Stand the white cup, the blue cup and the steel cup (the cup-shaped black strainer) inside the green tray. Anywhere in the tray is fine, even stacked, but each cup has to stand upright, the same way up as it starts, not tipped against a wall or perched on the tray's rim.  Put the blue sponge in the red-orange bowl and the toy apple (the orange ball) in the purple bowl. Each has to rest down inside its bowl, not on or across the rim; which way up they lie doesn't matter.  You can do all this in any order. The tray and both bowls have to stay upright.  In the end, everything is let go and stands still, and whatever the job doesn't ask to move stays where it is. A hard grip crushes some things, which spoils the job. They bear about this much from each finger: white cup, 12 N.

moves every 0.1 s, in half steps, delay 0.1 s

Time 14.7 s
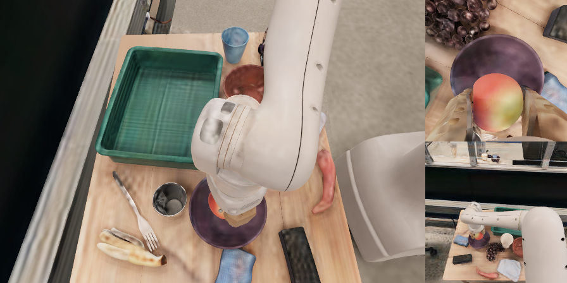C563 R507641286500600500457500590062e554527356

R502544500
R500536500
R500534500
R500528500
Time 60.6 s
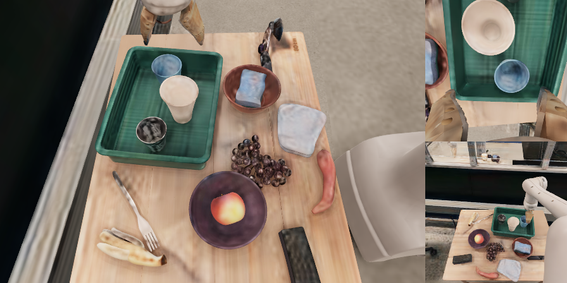C563 R479616374501600500600499492109e568521380

hold
hold
hold
hold
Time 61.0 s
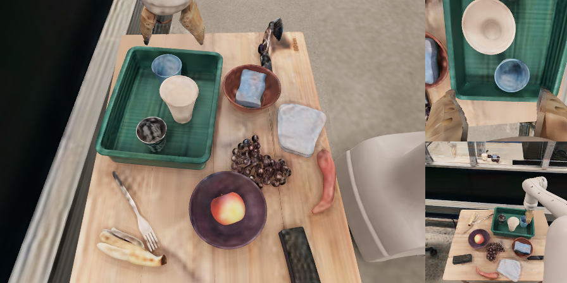C563 R479616374501600500600499492109e568521379

hold
hold
hold
hold
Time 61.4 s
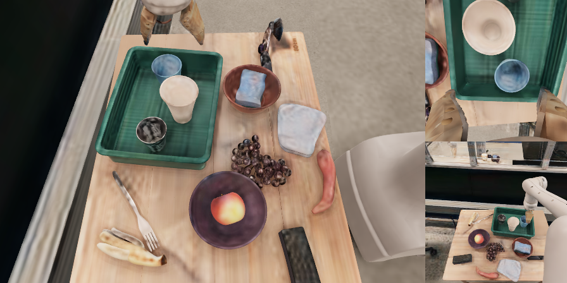C563 R479616373501600500600499492109e568521379

hold
hold
hold
hold
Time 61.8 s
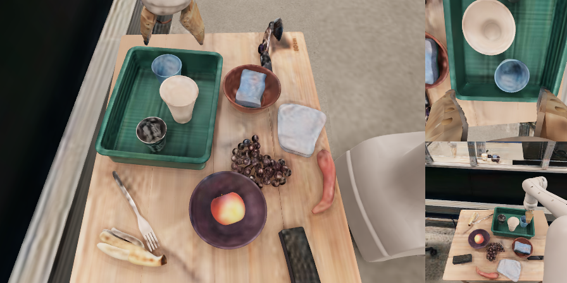C563 R479616373501600500600499492109e568521379

done
